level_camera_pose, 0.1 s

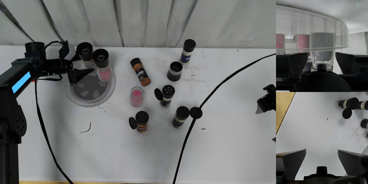R 296 471 142, -5 97 25, -49 -24 84, 68. L -186 662 440, 92 25 30, -31 2 95, 61. Camera 719, -1 90 44, 100 1 0
R574618286495597525451476584068 L453665360592525530469502595061

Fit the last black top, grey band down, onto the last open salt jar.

R571620290497596527446476580080 L451664359592525530469502595063
